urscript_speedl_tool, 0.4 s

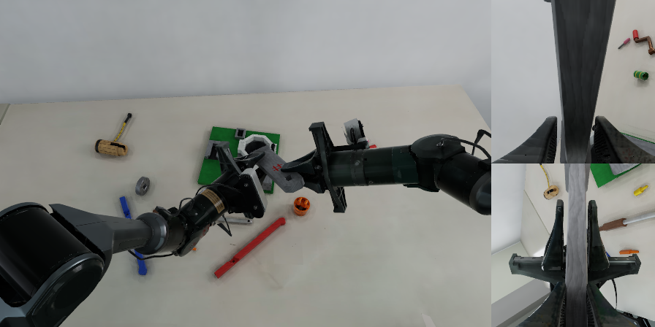R 81 487 314, -82 50 26, 34 81 -48, 16. L 30 543 373, 64 17 75, 33 82 -47, 29. Camera 714, 0 83 56, 100 0 0

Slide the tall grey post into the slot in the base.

speedl(in_tool([0.000, 0.000, 0.000, 0.00, 0.00, 0.00]), a=5) # right
rq_move(255) # right
speedl(in_tool([-0.001, 0.001, 0.001, -0.01, -0.01, 0.03]), a=5) # left
rq_move(188) # left
